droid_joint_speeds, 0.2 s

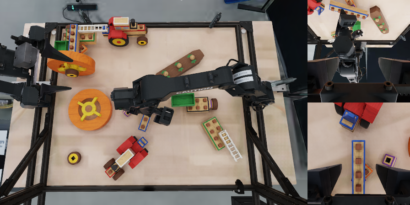R joints 6 131 118 -70 -13 117, -86 9 102, -23 9 -97, 34 94 0, 66. L joints -3 57 82 -65 -4 -3, -7 201 362, 2 -77 -64, 100 2 1, 71. Camera -172 -22 805, 20 0 -98, -1 -100 0

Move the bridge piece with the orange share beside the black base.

[0.01, -0.01, -0.02, 0.02, 0.03, 0.02, 0.17, 0.00, 0.00, 0.00, 0.00, 0.00, 0.00, 0.09]
